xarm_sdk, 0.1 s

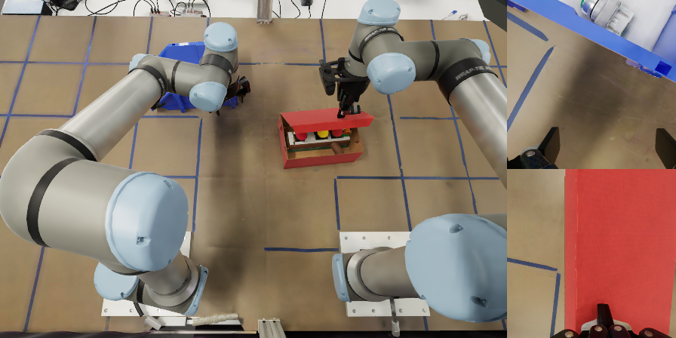R 441 -216 219, -21 -3 -98, 97 13 -21, 0. L 513 123 132, 0 1 -100, 53 -85 -1, 87. Camera 28 52 959, 31 -1 -95, 0 -100 1
right.set_servo_cartesian([440.9, -216.2, 219.2, -167.9, -0.1, 97.8])
right.set_gripper_position(3)
left.set_servo_cartesian([513.3, 123.1, 132.2, -179.6, 0.0, 31.9])
left.set_gripper_position(841)

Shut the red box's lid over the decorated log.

right.set_servo_cartesian([405.4, -220.2, 176.3, -171.4, 0.0, 97.8])
right.set_gripper_position(0)
left.set_servo_cartesian([513.5, 123.1, 132.2, -179.6, 0.0, 31.9])
left.set_gripper_position(847)
